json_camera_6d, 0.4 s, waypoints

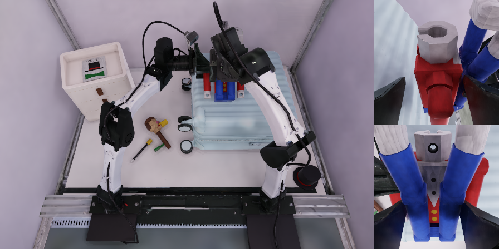R 133 -175 794, 3 -31 95, 100 -2 -4, 67. L 98 -200 852, 100 -3 -5, -5 0 -100, 76. Camera 971, -4 -52 -85
{"right": {"position": [0.133, -0.175, 0.794], "rotation": [-0.032, -0.949, -0.313, 0.999, -0.022, -0.037], "gripper": 0.067}, "left": {"position": [0.098, -0.200, 0.852], "rotation": [-0.028, -1.000, -0.002, -0.046, 0.004, -0.999], "gripper": 0.076}}

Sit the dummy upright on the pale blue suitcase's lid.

{"right": {"position": [0.133, -0.175, 0.794], "rotation": [-0.033, -0.949, -0.313, 0.999, -0.022, -0.037], "gripper": 0.027}, "left": {"position": [0.099, -0.200, 0.852], "rotation": [-0.028, -1.000, -0.004, -0.045, 0.006, -0.999], "gripper": 0.035}}
